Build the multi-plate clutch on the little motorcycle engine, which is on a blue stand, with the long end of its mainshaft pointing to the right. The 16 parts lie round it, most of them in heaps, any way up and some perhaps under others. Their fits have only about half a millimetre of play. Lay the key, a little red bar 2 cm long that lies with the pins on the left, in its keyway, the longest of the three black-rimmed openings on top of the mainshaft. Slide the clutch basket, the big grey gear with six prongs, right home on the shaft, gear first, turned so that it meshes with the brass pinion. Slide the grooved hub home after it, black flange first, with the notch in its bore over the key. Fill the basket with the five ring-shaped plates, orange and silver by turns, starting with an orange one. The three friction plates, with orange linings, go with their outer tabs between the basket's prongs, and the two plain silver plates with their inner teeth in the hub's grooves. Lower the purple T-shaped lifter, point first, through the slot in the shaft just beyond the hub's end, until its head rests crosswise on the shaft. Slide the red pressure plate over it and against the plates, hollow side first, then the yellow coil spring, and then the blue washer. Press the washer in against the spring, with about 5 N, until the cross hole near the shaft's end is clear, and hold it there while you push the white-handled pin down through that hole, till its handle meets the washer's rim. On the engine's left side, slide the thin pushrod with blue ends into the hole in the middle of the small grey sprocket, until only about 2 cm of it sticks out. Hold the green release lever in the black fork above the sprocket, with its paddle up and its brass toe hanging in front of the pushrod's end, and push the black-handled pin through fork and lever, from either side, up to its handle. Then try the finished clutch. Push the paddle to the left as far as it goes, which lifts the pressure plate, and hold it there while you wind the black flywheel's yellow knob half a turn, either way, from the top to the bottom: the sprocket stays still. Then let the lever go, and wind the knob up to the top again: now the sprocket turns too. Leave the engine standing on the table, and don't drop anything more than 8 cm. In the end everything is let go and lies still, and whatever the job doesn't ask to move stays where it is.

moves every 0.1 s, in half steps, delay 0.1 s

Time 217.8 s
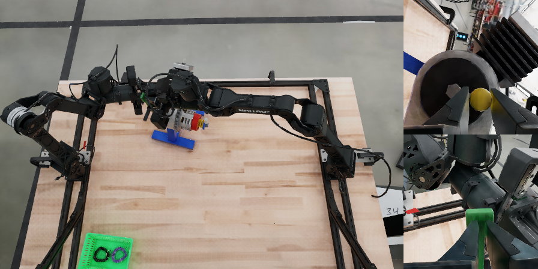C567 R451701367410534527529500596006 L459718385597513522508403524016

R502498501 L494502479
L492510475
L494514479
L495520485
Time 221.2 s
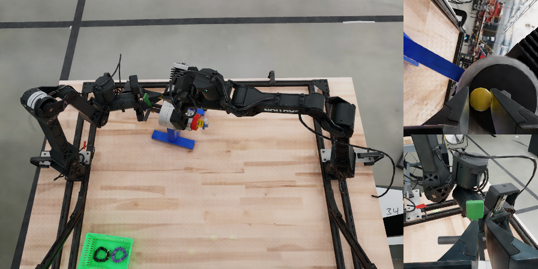C567 R466693363409533527528499596006 L459729384596513523508403523016

L494482479
L496478483
L496476489
L498472496
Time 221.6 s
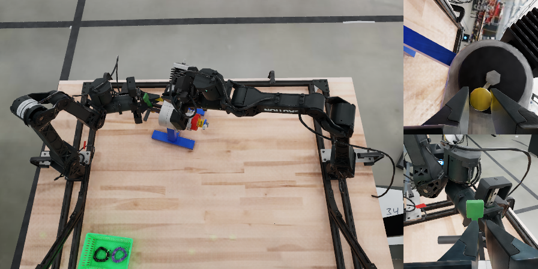C567 R466693363409533527528499596006 L458726380596513523508403523016

L499472504
L502472510
L505474515
L507476522
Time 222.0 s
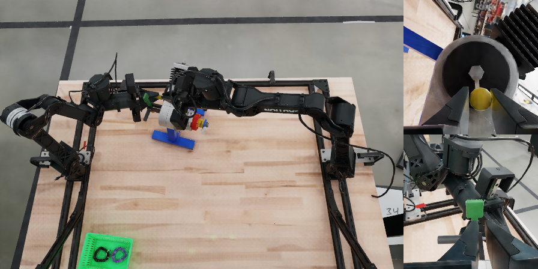C567 R466693363410533527528499596006 L458722381596514522509404525016

L506482526
L508492528
L506498518
L502500507
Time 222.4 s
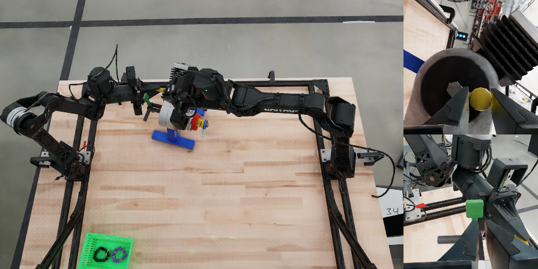C567 R466693363410533527528499596006 L459718385597513522508403524016

hold
hold
hold
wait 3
L500500500500500500520
